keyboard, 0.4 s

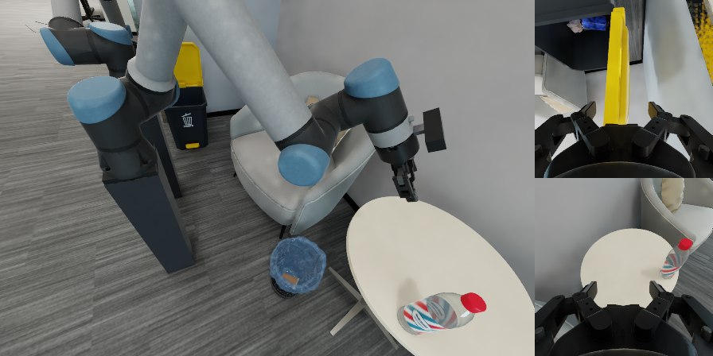R 380 335 323, 68 72 -15, -35 14 -93, 85. L -800 581 1627, 87 43 26, -24 -10 97, 85. Camera 1242, 8 74 67, 99 -11 0

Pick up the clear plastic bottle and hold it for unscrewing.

R> d4 f58 s70 k6 e2 l8
